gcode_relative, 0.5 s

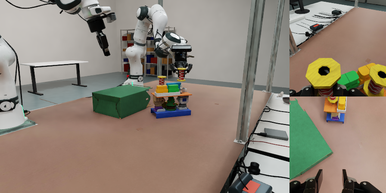R 356 -169 363, 18 25 -95, 82 -57 0, 39. L 606 175 236, 41 -73 -55, -87 -49 0, 29. Camera 1120 -907 397, -57 79 -24, 81 58 0

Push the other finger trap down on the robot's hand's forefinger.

T1 G91 G1 X0.0 Y0.0 Z0.0 A0.0 B0.0 C0.0 S39.4
T2 G91 G1 X0.1 Y0.2 Z-9.2 A0.0 B0.0 C0.0 S0.0
